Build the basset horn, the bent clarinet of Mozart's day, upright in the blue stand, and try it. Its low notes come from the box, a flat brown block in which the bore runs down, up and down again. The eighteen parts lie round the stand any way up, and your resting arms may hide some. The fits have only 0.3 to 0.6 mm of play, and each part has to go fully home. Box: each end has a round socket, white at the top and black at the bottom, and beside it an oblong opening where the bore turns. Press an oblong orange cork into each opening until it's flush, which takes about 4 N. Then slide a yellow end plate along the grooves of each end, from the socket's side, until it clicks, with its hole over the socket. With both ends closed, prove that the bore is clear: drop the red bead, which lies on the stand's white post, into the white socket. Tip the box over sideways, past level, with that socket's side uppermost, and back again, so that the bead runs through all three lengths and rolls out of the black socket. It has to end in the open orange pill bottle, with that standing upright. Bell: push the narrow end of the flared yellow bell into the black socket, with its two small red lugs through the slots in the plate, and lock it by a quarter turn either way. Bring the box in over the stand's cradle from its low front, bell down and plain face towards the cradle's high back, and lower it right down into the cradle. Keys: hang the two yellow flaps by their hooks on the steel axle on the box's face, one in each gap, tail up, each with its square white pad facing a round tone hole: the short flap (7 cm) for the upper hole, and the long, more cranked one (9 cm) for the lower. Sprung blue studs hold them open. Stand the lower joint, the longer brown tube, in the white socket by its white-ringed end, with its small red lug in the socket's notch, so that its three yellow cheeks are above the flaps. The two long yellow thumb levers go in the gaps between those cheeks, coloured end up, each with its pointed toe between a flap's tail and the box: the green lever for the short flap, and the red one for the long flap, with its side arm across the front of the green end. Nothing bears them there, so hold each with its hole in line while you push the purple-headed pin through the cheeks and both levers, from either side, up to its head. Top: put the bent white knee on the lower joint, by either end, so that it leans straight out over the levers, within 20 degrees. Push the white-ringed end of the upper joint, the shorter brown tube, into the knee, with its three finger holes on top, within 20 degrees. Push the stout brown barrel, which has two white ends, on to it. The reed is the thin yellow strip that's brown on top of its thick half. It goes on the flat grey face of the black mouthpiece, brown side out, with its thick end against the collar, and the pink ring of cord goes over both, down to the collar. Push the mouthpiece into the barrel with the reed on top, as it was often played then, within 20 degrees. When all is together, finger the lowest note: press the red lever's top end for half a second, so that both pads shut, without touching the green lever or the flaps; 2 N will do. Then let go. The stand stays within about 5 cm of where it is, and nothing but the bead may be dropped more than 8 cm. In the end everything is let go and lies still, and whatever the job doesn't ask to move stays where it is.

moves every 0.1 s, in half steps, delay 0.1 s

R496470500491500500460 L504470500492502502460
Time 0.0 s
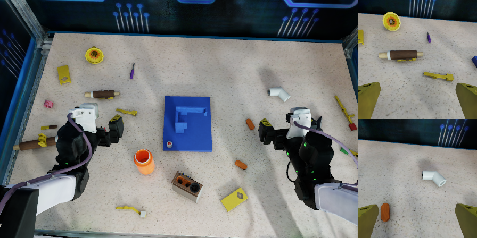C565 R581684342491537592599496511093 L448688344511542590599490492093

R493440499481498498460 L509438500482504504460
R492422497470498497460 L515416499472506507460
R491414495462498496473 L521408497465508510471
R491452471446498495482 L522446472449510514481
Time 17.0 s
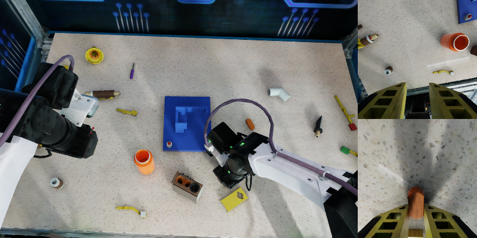C565 R544705302499600502581500559016 L451650305504599515597499477025

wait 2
R499500498500500500514
R499500498500500500513
R499500498500500500511
hold
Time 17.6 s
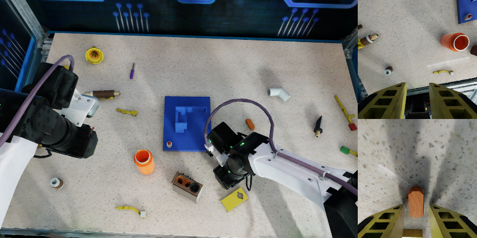C565 R544705302499600502581500559028 L451650305504599515597499477025

R499488498
R499476498
R499444498
R501412497
R498414501
R498428501
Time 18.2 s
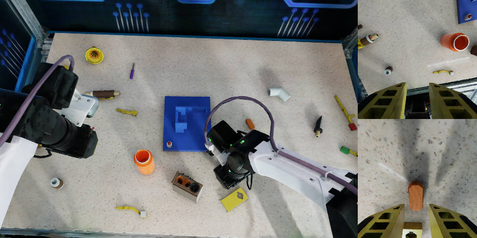C565 R544702302500600500581500559028 L451650305504599515597499477025

R502454495
R505468491
R500470496
R499470498
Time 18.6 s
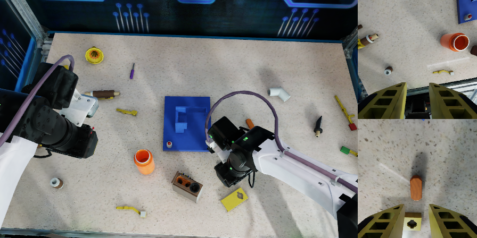C565 R544698302500600500581500559028 L451650305504599515597499477025

R496472502
R495476504
R496488502
hold
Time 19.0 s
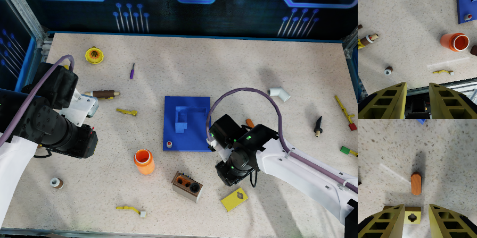C565 R544694302499600502581500559028 L451650305504599515597499477025

hold
hold
hold
R508498530504504503511
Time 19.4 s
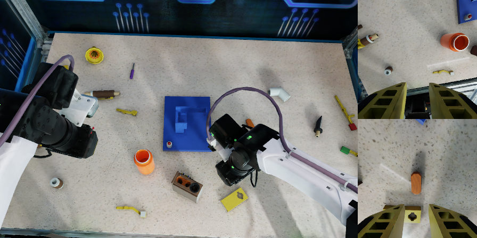C565 R544694302499600502581500559028 L451650305504599515597499477025

R513492558508508507511
R512492561508508507506
R515494573509508509500
R517500576510506506500
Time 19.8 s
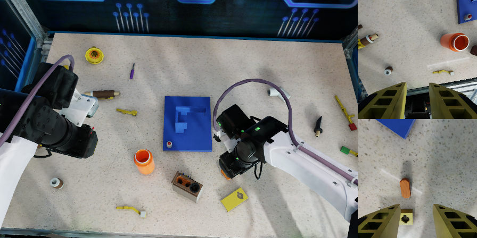C565 R547691308497600505584500554038 L451650305504599515597499477025

R521504585511506508500
R525506590511506508500
R528506591511506510500
R524504591513504509500
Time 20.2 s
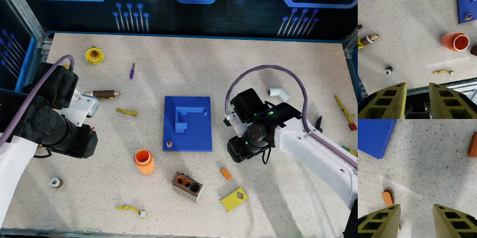C565 R553689319495599510588500548038 L451650305504599515597499477025

R528504591516504510500
R531504592516504510500
R531506587515504508500
R528510582515502508500
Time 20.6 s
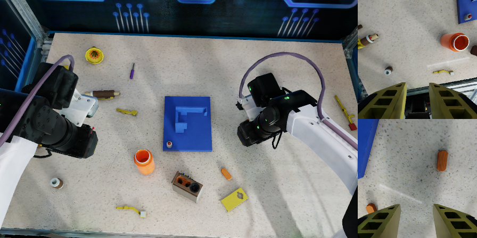C565 R560687330494599516591499542038 L451650305504599515597499477025

R522514569514500506500
R517518558512498506500
R511518555512498506500
R503516547510496506500
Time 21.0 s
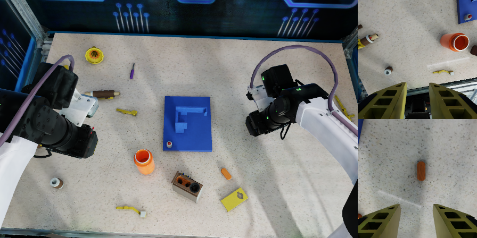C565 R566687337493598520592499538038 L451650305504599515597499477025

R497522539510496506500
R491528533507496505500
R490534529507496505500
R490540525504496505500
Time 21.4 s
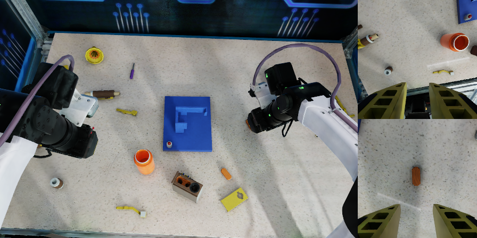C565 R567688339492597522592498538038 L451650305504599515597499477025

R493544521502496504500
R493550517
R493548512
R494542512
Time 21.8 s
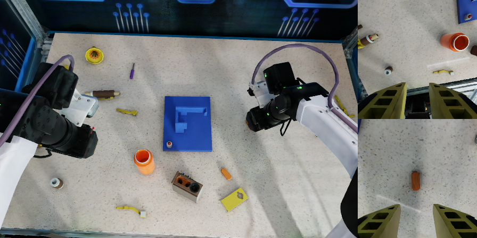C565 R566689341492597524592498538038 L451650305504599515597499477025

R495538509
R495536509
R495538507
R495538507
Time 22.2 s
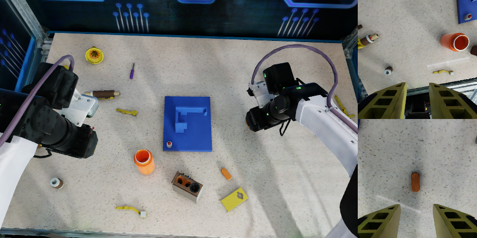C565 R566690341492597524592498538038 L451650305504599515597499477025

R496532506
R497518508
R497502508
R498498505
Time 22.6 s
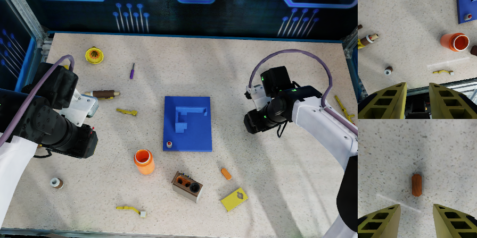C565 R566694342491597523592500540038 L451650305504599515597499477025

hold
hold
hold
hold
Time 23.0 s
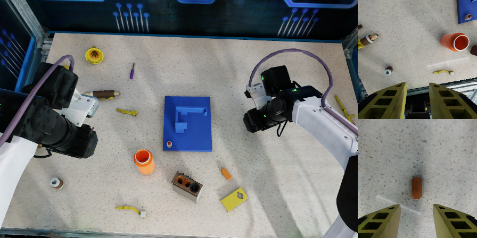C565 R566694343490597524592500540038 L451650305504599515597499477025

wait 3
R498510501
R493520503
R493528508
R492536511
R492534511
R492530511
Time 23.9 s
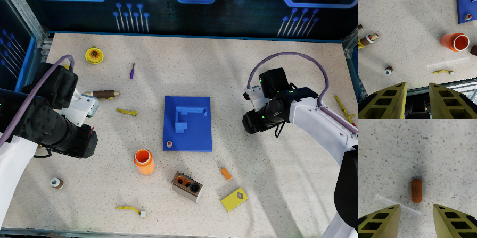C565 R565698343491597522592500540038 L451650305504599515597499477025

R492518511
R493516512
R493516512
R494516510
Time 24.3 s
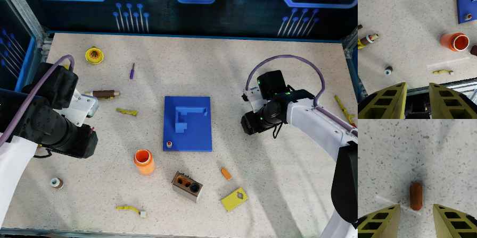C565 R565701344490597523592500540038 L451650305504599515597499477025

R493518508
R493520508
R495516507
R495512504
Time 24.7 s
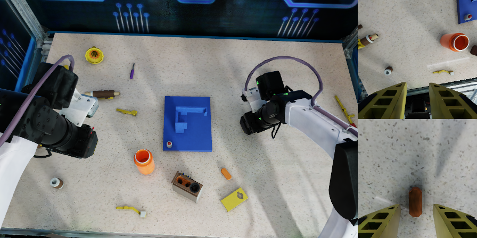C565 R565703345490597523592500540038 L451650305504599515597499477025

R495506503
R495504503
R495504503
R495504503
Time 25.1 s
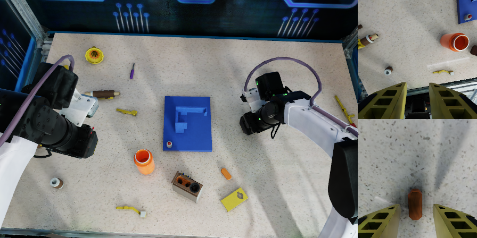C565 R565704345490597523592500540038 L451650305504599515597499477025

R496504502
R496504502
hold
hold
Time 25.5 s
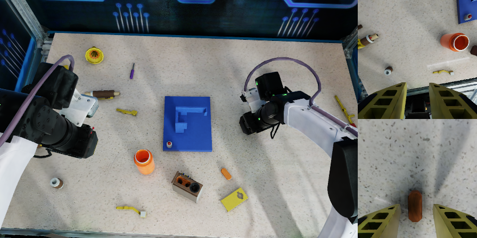C565 R565704345490597523592500540038 L451650305504599515597499477025

hold
hold
hold
hold
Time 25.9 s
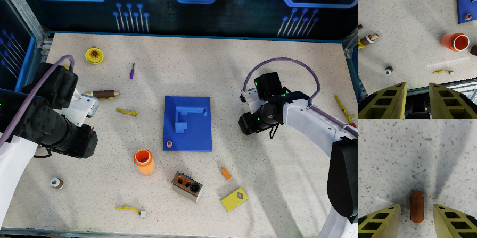C565 R564705345490597523592500539038 L451650305504599515597499477025

hold
R503498501502498499462
R503500501502498499462
R501500502502498499484
R502500499502498499486
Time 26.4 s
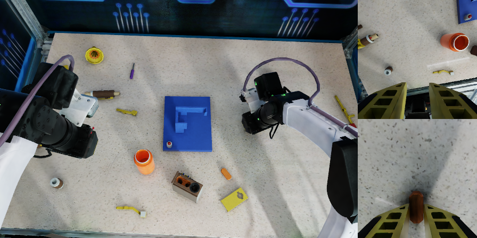C565 R564705345490597524592500539015 L451650305504599515597499477025

R502500499500498500486
R501500497500498500486
hold
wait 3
R501464497
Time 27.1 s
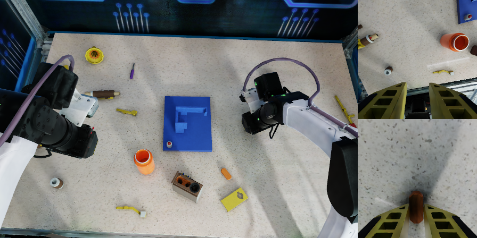C565 R564705345490597524592500540015 L451650305504599515597499477025

R500430496
R490422483496518500490
R475412476496534502490
R466420470499546503490
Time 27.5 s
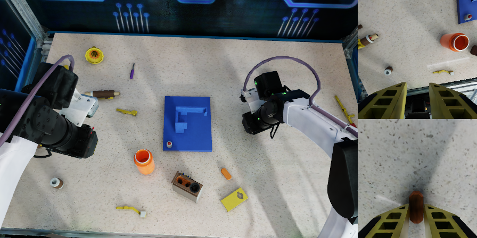C565 R564702343491597521593501538015 L451650305504599515597499477025

R465432464498556501490
R475444461499562498490
R481452460499566498490
R485456460502568499490
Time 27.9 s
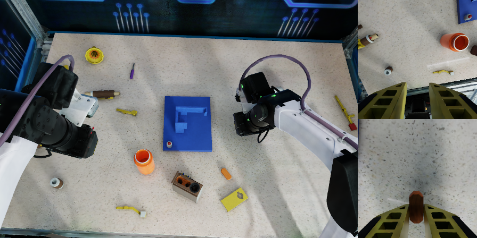C565 R556697338494598521598502519015 L451650305504599515597499477025

R489458459504568498490
R494464454503568496490
R494468452505568496490
R499478452506566495490
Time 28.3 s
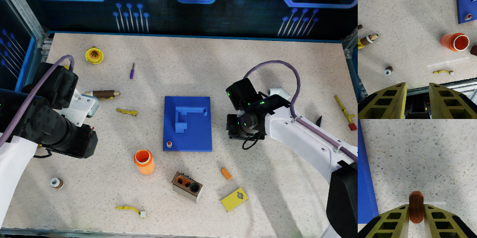C565 R550695333500598522600502491015 L451650305504599515597499477025

R503482456507562497490
R509482469507552497490
R515486484507538497490
R516488492507524497490
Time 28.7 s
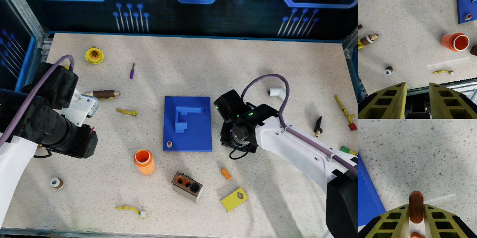C565 R548696326506597522595501469015 L451650305504599515597499477025

R516492497506516495490
R512492501507512497490
R507492505508508498490
R505496506508508498490
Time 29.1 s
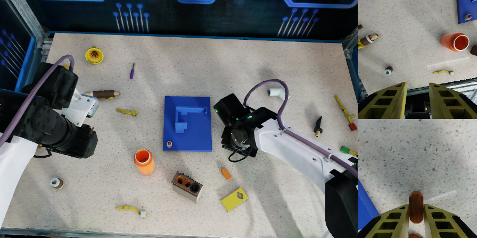C565 R549698325509598520593499463016 L451650305504599515597499477025

R504494509508506498490
R504488509508506498490
R504486509508506498490
R505486506505506497490
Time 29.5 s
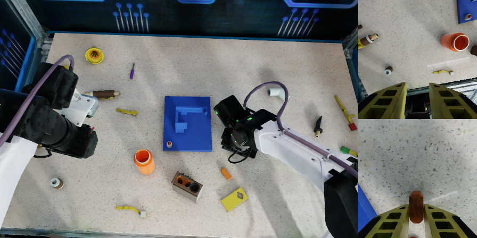C565 R549699325508597521593500463016 L451650305504599515597499477025

R505486506505506497490
R505486506505506497490
R505486506505506497490
R503486505504504498490
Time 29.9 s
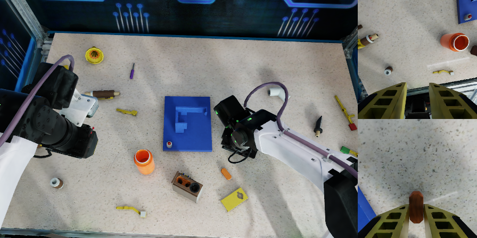C565 R550699325509597522592500462016 L451650305504599515597499477025

R502486504
R499488503
R495488504
R495488504
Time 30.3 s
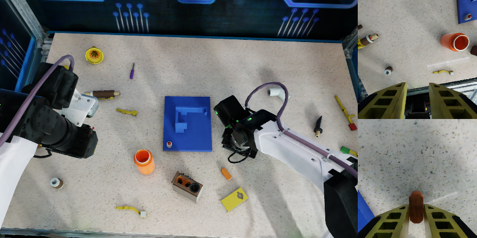C565 R550699325510597522592499460016 L451650305504599515597499477025

R497490504
R499492503
R500496500
hold
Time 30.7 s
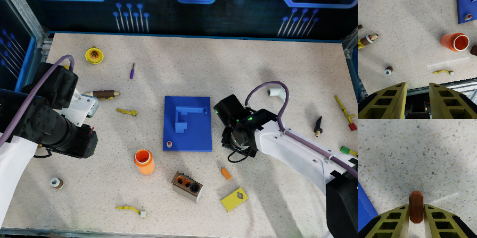C565 R550698326510597524592501460016 L451650305504599515597499477025

hold
hold
hold
hold
hold
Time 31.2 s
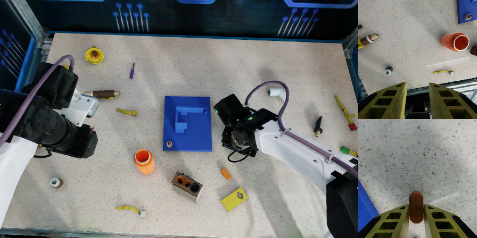C565 R550698326510597524592501460016 L451650305504599515597499477025

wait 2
R500512500
R498522501
R498530501
R497534499
R499540498
R500546496
R501552493
R501556493
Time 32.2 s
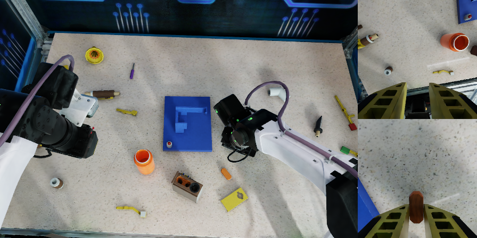C565 R549698326509596525592502460016 L451650305504599515597499477025

R501554493
R501550493
R503546492
R503542492
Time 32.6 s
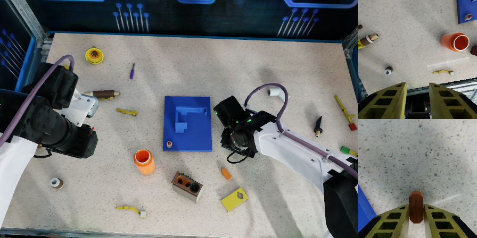C565 R549700326509596525592502460016 L451650305504599515597499477025

R502542490
R502536490
R500522496
R498506501
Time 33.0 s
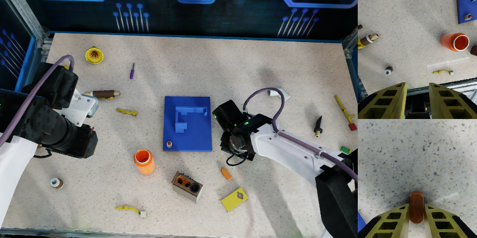C565 R550705325510597523592500460016 L451650305504599515597499477025

hold
hold
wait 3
R501500497500500500514
R502500499500500500513
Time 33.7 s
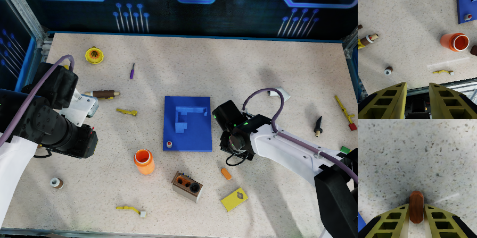C565 R550705326510597524592500460016 L451650305504599515597499477025

R502500499500500500511
R499496503
R498484501
R497474499
R493442490
R488412484
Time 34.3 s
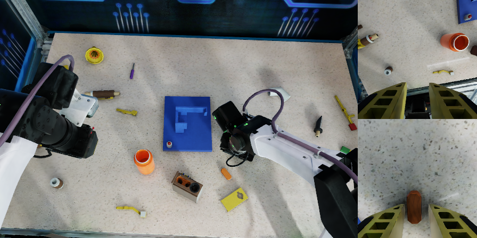C565 R550705325510597523592500460028 L451650305504599515597499477025

R489412487
R494422496506502504500
R502446499
R505464497
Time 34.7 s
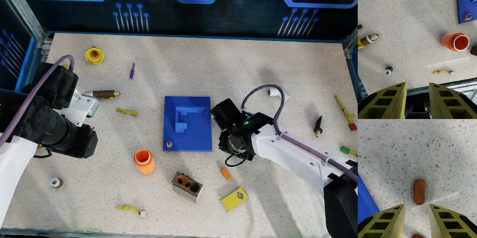C565 R548699324509597523592500462028 L451650305504599515597499477025

R504466498
R503466501
R500466504
R499472507
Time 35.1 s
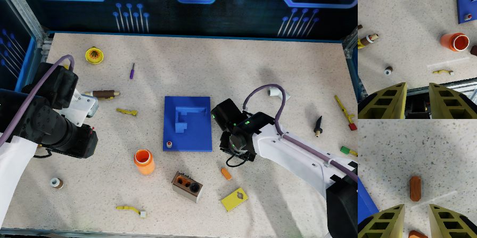C565 R549697322510597522592499461028 L451650305504599515597499477025

R500484504
hold
R502504499
R503504501
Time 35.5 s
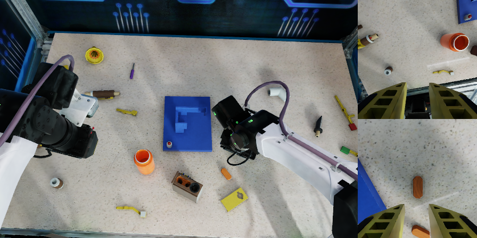C565 R548694323509597524592501460028 L451650305504599515597499477025

hold
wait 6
R519482502501492502500 L528506507497504499540
R538460501502486504500 L553512514495506498540
R543452502503484505500 L561514517495506498540
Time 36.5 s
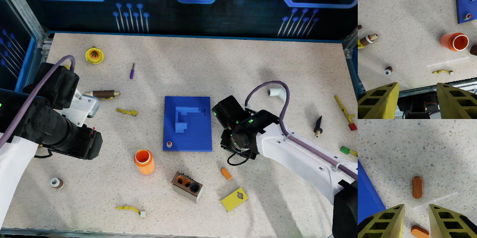C565 R549693324509596525592501461028 L452651305504599514597499475054

R551442491503478507500 L570518522494504496526
R550446478499472507500 L575516522497504495516
R548452470496468506500 L584516522497504495500
R549452468498464505500 L588520517498504496500
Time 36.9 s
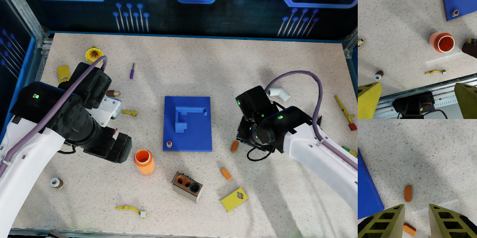C565 R558682326505594532594506467028 L463654306505599509595498468090

R546454462501462506500 L590522512496502497500
R545456460501460506500 L590522508496502495500
R542456458504460505500 L589522501496502495500
R537456458506458504500 L590524497496502497500
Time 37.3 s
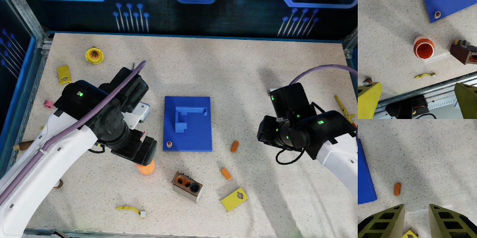C565 R569671323500593537597508478028 L476658306505600505593497462090

R534460455508458503500 L590524492496502495500
R531462454509458500500 L589526486496500497500
R526466452511458499500 L587528483496500497500
R522470454511458499500 L587530478495500498500
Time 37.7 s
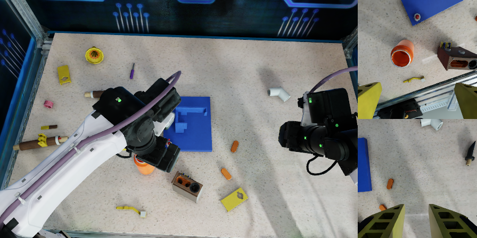C565 R578662318497589545599507492028 L489662304505600503591497458090

R518472454512460497500 L585532474495502498500
R514474455512460497500 L585532473495500498500
R508478456512462497500 L578532469495500498500
R504486462512466497500 L570530471495500498500
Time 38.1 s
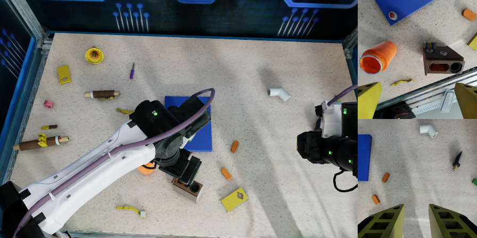C565 R584655312495585552600503506028 L501667298504600500589497454090

R496492469510468497500 L559528474
R491498476506472499500 L550524478496498497500
R490498483505476502500 L542522482
R488502488504480503500 L532518489
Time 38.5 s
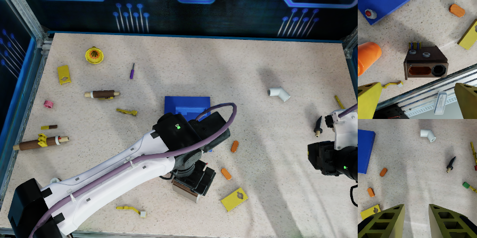C565 R587651307493583556599498515028 L509671294504600499588496452090

R484506494503482505500 L523522493
R481508498501486506500 L516526497
R482508500499488507500 L512532497
R483508502499490507500 L508538494495498503500
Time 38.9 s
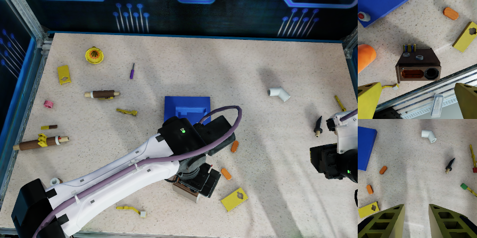C565 R588651305493582557598496518028 L512672293506600500588495453090

R483508502500490509500 L503542492494500505500
R486506502501492506500 L503542492494500505500
R488502503503494505500 L503536492494500505500
R492496506504496503500 L503532492493500503500
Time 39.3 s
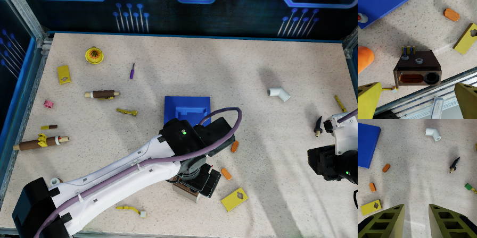C565 R586652305489583555598499522028 L512674294506600500588495453090

R496496506 L503528492493500503500
R499496507 L502526490494500505500
R501496506 L500524491494500505500
R501496506 L499524489494500505500
